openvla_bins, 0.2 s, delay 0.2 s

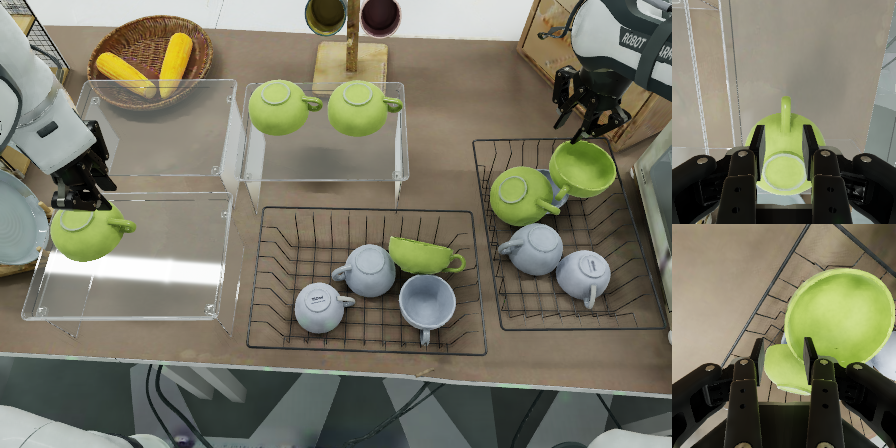R 403 -162 879, -6 52 85, 55 73 -41, 36. L -333 -42 730, 5 46 89, -1 89 -46, 30. Camera 855, -3 -48 -88

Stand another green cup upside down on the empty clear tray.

128 128 128 128 128 128 103 128 128 128 128 128 128 88
